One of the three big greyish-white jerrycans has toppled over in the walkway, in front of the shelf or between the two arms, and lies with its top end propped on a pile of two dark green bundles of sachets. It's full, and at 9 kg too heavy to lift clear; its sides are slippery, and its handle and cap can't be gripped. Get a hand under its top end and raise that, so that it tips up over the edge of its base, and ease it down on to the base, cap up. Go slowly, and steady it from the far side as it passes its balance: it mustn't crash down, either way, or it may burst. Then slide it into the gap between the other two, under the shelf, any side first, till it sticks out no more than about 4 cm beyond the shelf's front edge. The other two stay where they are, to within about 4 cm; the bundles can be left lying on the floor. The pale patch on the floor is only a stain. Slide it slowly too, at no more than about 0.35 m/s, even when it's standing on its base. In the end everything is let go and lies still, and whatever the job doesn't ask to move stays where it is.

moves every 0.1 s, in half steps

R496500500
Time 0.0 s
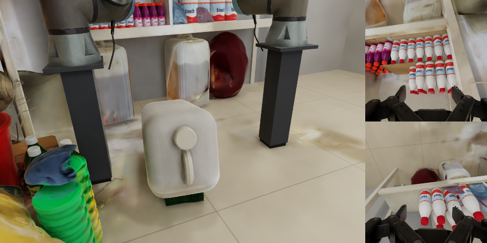C525 R588435593488588545404501473087 L407458541474552582404499471088

R487504499500494500500
R472508499500488500500
R455516498498482499500
R439520495498476499500
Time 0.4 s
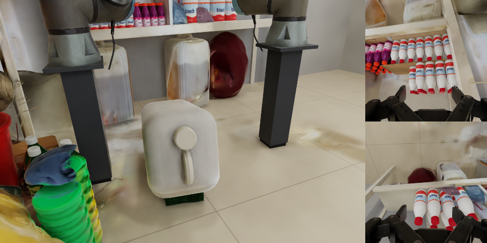C525 R582437592485589544406501466087 L407458541474552582404499471088

R425526491497470497500
R412528486499464497500
R396532479497460497500
R386536470497456497500
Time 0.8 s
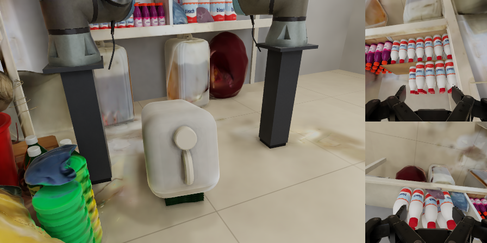C525 R566442589478589539416502446087 L407458541474552582404499471088

R376540459497452497500
R370544448497446497500
R364548432497442497500
R360550417498438495500
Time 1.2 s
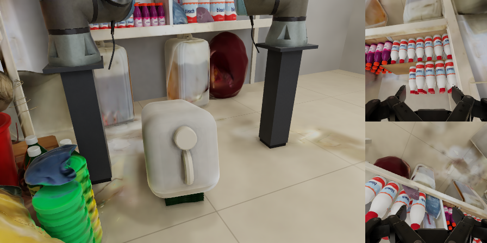C525 R542450579468591528439503421087 L407458541474552582404499471088

R359552397498436495500
R364554382498434495500
R370558363498432495500
R379560347500430496500
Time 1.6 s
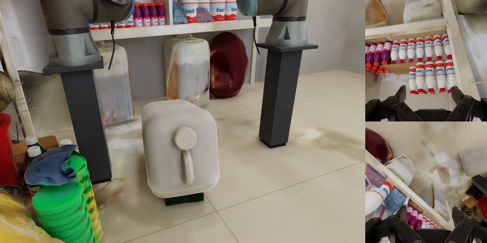C525 R518459557463592512476503403087 L407458541474552582404499471088

R391560330500426496500
R405560317500426496500
R422562304501424494500
R442562293502424495500
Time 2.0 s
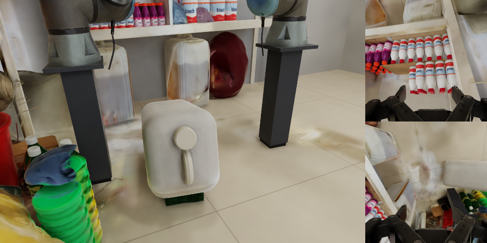C525 R501470524464593495523504403087 L407458541474552582404499471088

R465564286502422495500
R487562285502424496500
R509562284502424496500
R531560289502424496500
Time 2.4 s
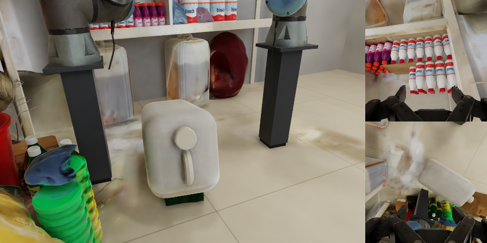C525 R499481485472594481566504425087 L407458541474552582404499471088

R552560296502426495500
R571558306502428495500
R588556318503428497500
R603554333503430499500
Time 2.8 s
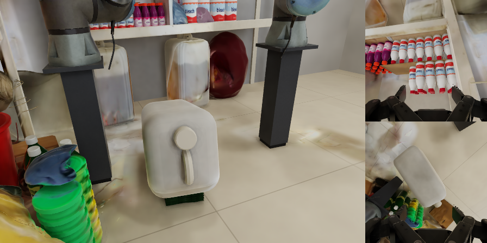C525 R512491450486595472592503462087 L407458541474552582404499471088

R614552349503432497500
R622550366502436496500
R626546382503440497500
R627544398503444499500
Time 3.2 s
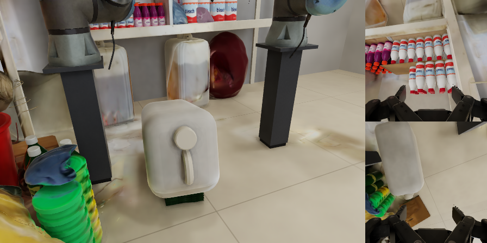C525 R534500426498596471600502501087 L407458541474552582404499471088

R626540416503446499500
R621538433501450498500
R613534447501454498500
R604530458503460499500
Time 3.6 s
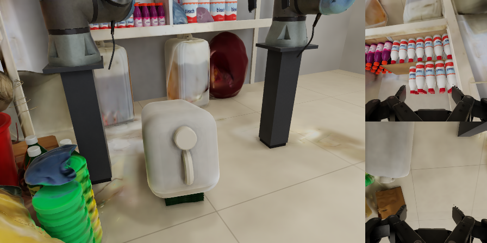C525 R555506414508596473595501531087 L407458541474552582404499471088

R591526468503466499500
R578522475503472499500
R562518483500478500500
R546512490500482500500
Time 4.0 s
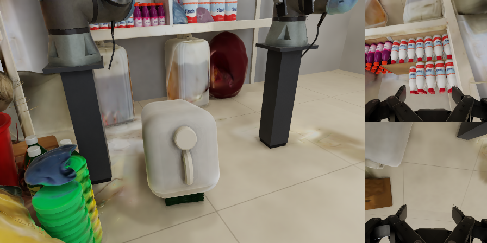C525 R569510410513596476588500547087 L407458541474552582404499471088

R528508495500490500500
R512502497
R504502500
hold
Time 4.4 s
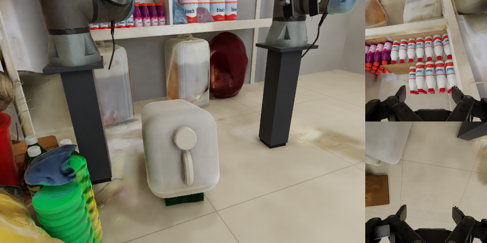C525 R571510409513596476587500549087 L407458541474552582404499471088

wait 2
L504504502
L513516506496502494500
L529536513493504486500
L547558516487506479500
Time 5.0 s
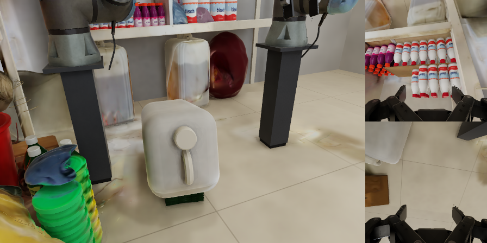C525 R571510409513596476587500549087 L410462543478555581404503472088

L566574518484508476500
L584594517477508473500
L602610512473510471500
L619626502468510473500
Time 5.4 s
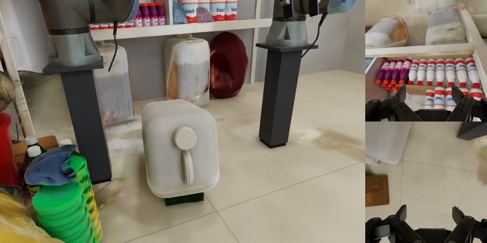C525 R571510409513596476587500549087 L426479545493568573404516476088

L631636485467510477500
L641644468464508482500
L641646446462508488500
L639646426461508494500
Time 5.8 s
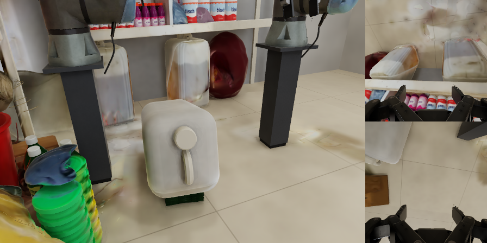C525 R571510409513596476587500549087 L451504539505583556405521477088

L628642407465508500500
L614638395469508506500
L595628387473508512500
L576614385477508514500
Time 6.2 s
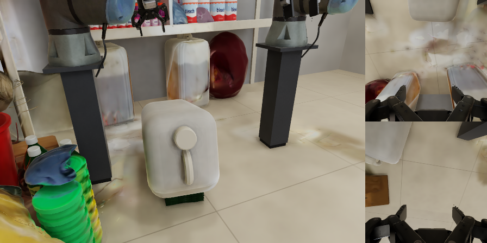C525 R571510409513596476587500549087 L471528521503592538403512479088

L559598390482506516500
L541582402487506514500
L527566418492506514500
L516548437495504511500
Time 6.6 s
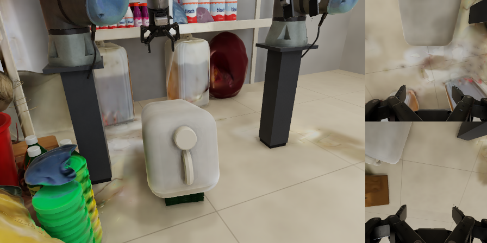C525 R571510409513596476587500549087 L478543504496595531402502482088

L509530460497502507500
L503512484
hold
hold
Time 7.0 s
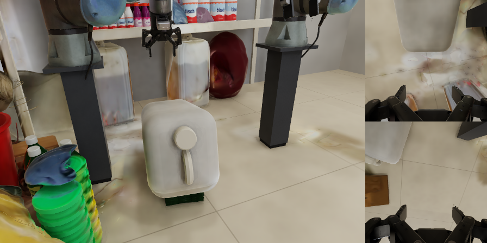C525 R571511409514596476587500549087 L479545500494595530402500482088

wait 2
R496500498
R489498495504502500500
R475496491508504497500
R463494486512506497500
R449496482517508496500
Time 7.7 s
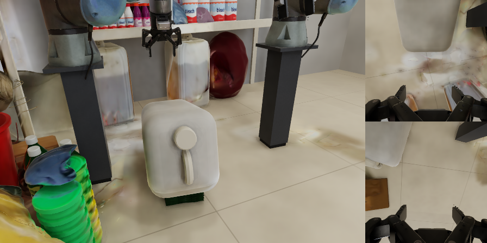C525 R567510408515597481588496547087 L479545500494595530402500482088

R436500476521510496500
R425504472527510494500
R417510466528512495500
R407518459532512497500
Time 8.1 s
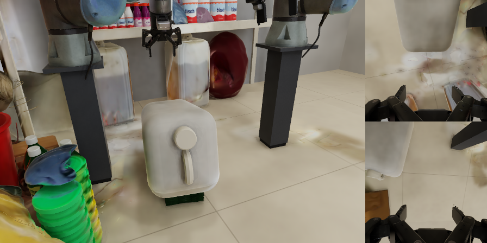C525 R553511403517599496591486539087 L479545500494595530402500482088

R400530454534514497500
R395542452538514497500
R393556449539514500500
R391570446541512501500
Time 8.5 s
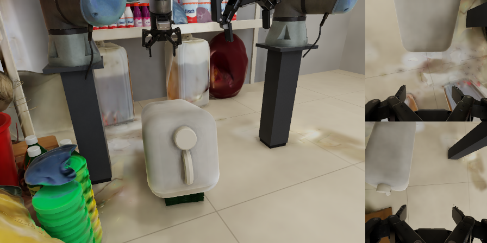C525 R534519394518597517594477527087 L479545500494595530402500482088

R391586444542510503500
R395602445544510504500
R401616448544508508500
R410630452544508508500
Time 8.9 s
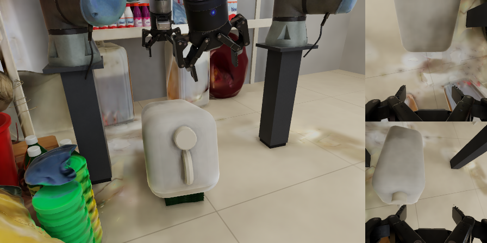C525 R515538384517589542596475514087 L479545500494595530402500482088

R416640457544504510500
R428652464543504512500
R438658471540500513500
R451662478539500515500
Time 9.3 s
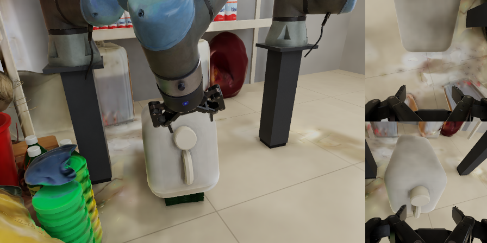C525 R502565378512576563598480506087 L479545500494595530402500482088

R460664487537496514500
R471662496535496515500
R482660505532494516500
R491650511528492516500
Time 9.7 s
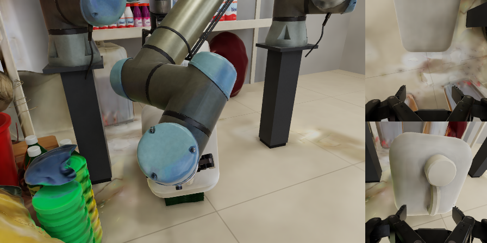C525 R496594378503562579599488505087 L479545500494595530402500482088

R497640516526490516500
R504628521525490513500
R507614523521492511500
R511600525518492510500
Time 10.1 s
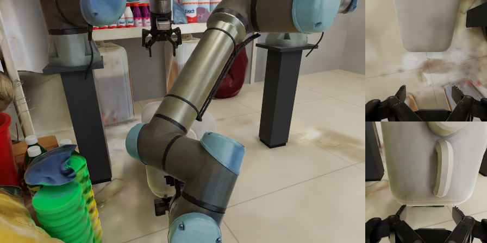C525 R497617382494550587599495510087 L479545500494595530402500482088

R510584522513494510500
R511568520512494507500
R509548515508496506500
R507528510505496502500
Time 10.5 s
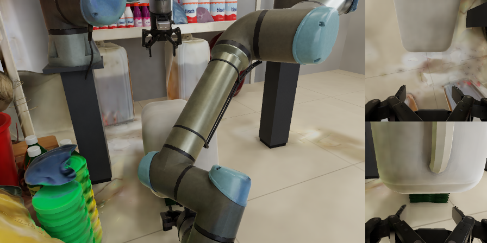C525 R498629385489543589599499513087 L479545500494595530402500482088

R503512503
hold
hold
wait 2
R500500511504500502500
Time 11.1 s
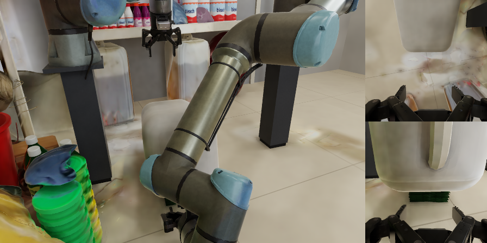C525 R498630386489543590599499513087 L479545500494595530402500482088

R498502525506500501500
R496504535508500501500
R494506539508500501500
R490500533507500503500
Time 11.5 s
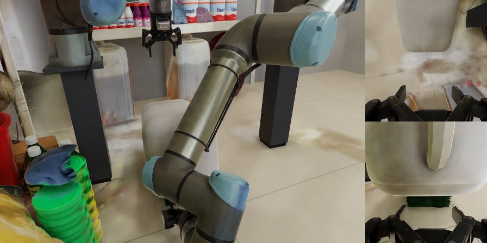C525 R498631391488538592599499513087 L479545500494595530402500482088

R490500533508500501500
R490498533508502501500
R491502535508502501500
R494504539508502501500
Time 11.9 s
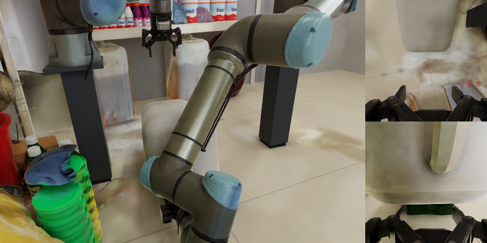C525 R497631397488533594599499513087 L479545500494595530402500482088

R494506539508500501500
R494504539508500501500
R493502536508500501500
R497500527506500501500
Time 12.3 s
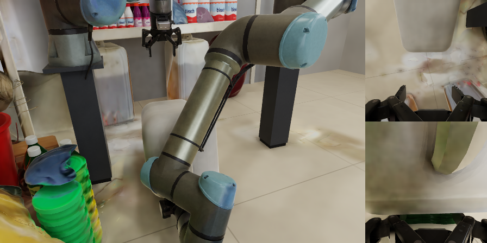C525 R496632404488528595599499513087 L479545500494595530402500482088

R498496514
R499494508
R496490505
R494488504497500501500
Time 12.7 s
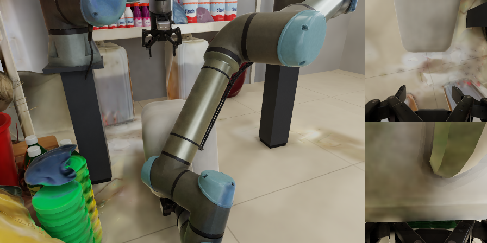C525 R496631406488527595599499513087 L479545500494595530402500482088

R496488505496500500500
R496486505
R496486505495502498500
R496482505494502499500
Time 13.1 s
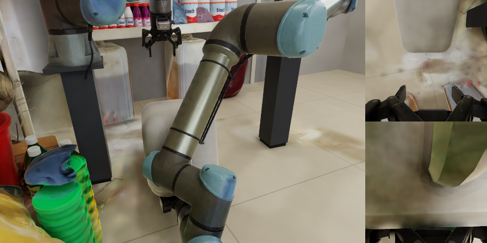C525 R496630406488530595599499513088 L479545500494595530402500482088

R496478505492502499500
R494472504492500499500
R491470505490500498500
R490466507490500498500
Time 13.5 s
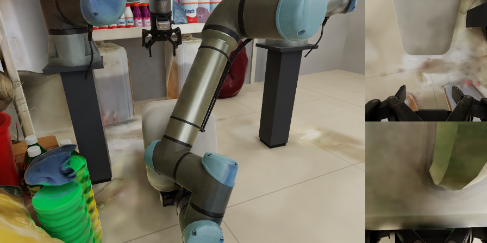C525 R496627408488536593599498513088 L479545500494595530402500482088

R492464508489500500500
R492460509487500499500
R492460509487500499500
R491458511486500498500
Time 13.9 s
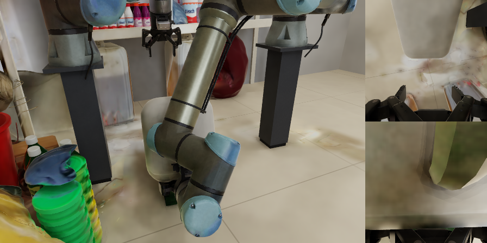C525 R496621409489543590599498513088 L479545500494595530402500482088

R490460513487500499500
R491460516486500498500
R490464518487502499500
R492464518486502498500
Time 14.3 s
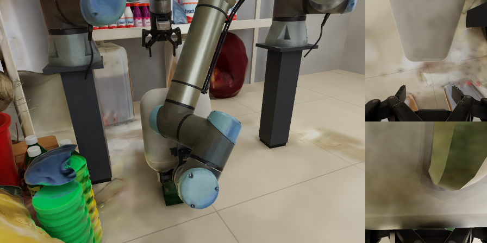C525 R495616412489550586599498513088 L479545500494595530402500482088

R491464520488502497500
R492464518488500497500
R492466518490500498500
R491464520492500499500
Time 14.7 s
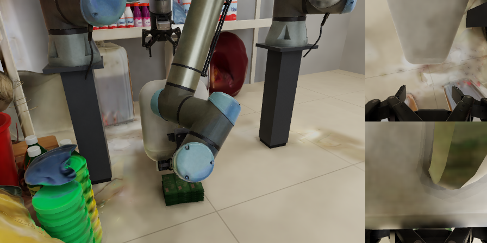C525 R495610415490557582599497513088 L479545500494595530402500482088

R491464520492500499500
R493464521492500499500
R493464521492500499500
R493466521494500499500
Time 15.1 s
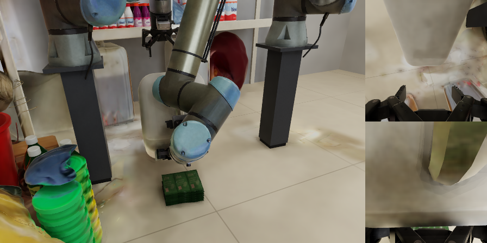C525 R494605418491561579599497514088 L479545500494595530402500482088

R491466520494500499500
R490468522494500499500
R490468524492498499500
R489468526491498500500
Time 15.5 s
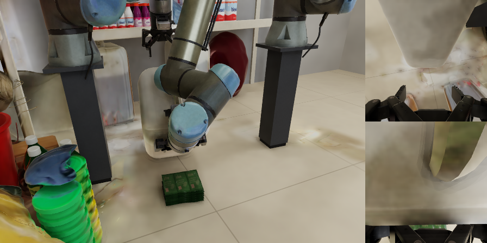C525 R493600421491564576599497514088 L479545500494595530402500482088

R491466526493498501500
R491466526493500501500
R491466525494498499500
R490468524494498499500
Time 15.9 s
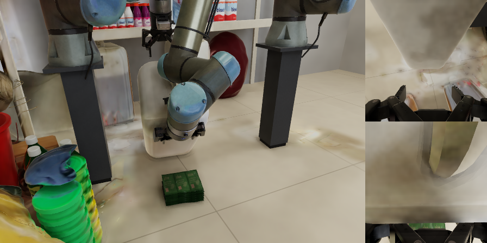C525 R493595426490568573599497515088 L479545500494595530402500482088

R491468525494498499500
R491470526493500501500
R490470528493500501500
R490472528493500501500
